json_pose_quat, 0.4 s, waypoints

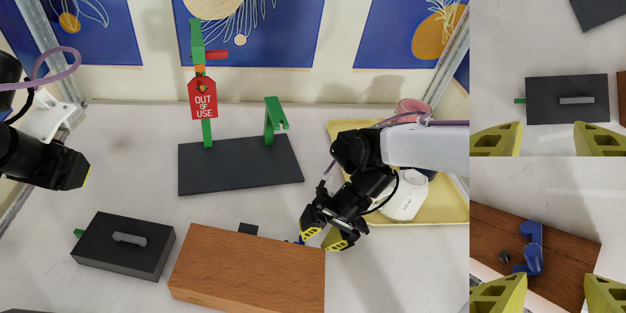R 218 -147 66, -28 47 -83, -18 -88 -44, 40. L 226 283 243, 45 -10 -89, -23 -97 -1, 36. Camera -81 -9 606, 70 4 -71, 5 -100 -1
{"right": {"position": [0.218, -0.147, 0.066], "rotation": [0.239, -0.956, 0.054, 0.161], "gripper": 0.040}, "left": {"position": [0.226, 0.283, 0.243], "rotation": [0.023, 0.965, -0.111, 0.238], "gripper": 0.036}}

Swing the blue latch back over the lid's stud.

{"right": {"position": [0.237, -0.141, 0.079], "rotation": [0.266, -0.957, 0.048, 0.108]}, "left": {"gripper": 0.035}}
